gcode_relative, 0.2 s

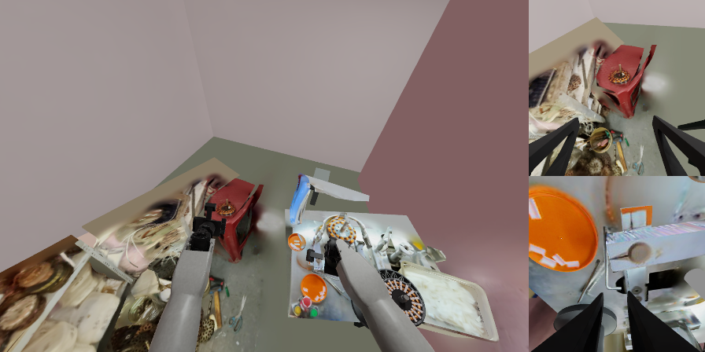R 425 -225 70, 2 -15 -99, 95 -29 7, 29. L 608 297 144, 79 10 -60, 0 -99 -16, 89. Base. Camera 158 59 868, 72 0 -70, 0 -100 0

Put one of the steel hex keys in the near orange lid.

T1 G91 G1 X-5.3 Y1.0 Z-10.0 A-0.1 B2.0 C-0.4 S30.1
